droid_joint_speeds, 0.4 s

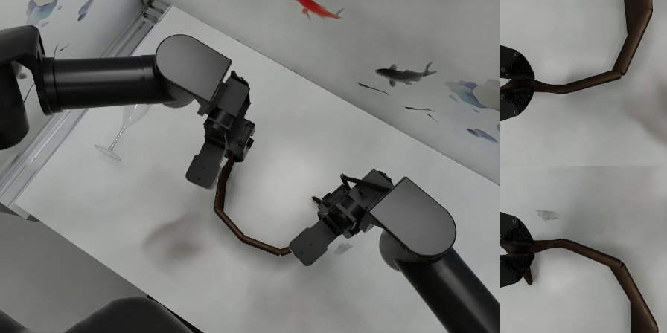R joints -49 -34 79 -97 40 -10 79, 355 -75 131, -1 0 -100, 29 96 0, 9. L joints -50 46 -73 -92 -42 -35 -72, 374 181 137, -1 0 -100, -14 99 0, 9. Camera 171 10 963, 23 14 -96, 53 -85 0

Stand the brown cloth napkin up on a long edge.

[-0.22, 0.20, 0.13, 0.35, -0.01, -0.59, -0.13, 1.00, -0.27, -0.33, -0.17, 0.39, -0.23, -0.65, 0.24, 1.00]
